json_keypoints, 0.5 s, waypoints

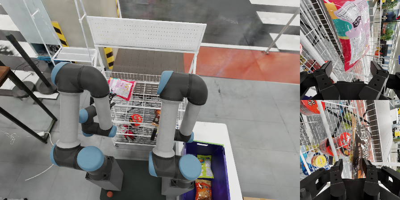R 372 -132 765, 84 -3 -55, 53 -20 82, 40. L 451 240 985, 78 -48 -40, 34 -21 91, 75. Camera -196 -40 1943, 57 2 -82, 8 -100 3
{"right": {"points": [271.4, -128.3, 830.9, 355.9, -126.3, 740.5, 387.6, -138.5, 789.9]}, "left": {"points": [357.7, 297.2, 1033.9, 467.5, 229.6, 1028.7, 434.8, 249.7, 942.0]}}

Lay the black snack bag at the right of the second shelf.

{"right": {"points": [362.9, -148.6, 768.2, 455.6, -144.4, 686.4, 483.0, -153.5, 739.0]}, "left": {"points": [357.5, 298.2, 1033.7, 467.1, 230.2, 1028.6, 434.5, 250.5, 941.8]}}
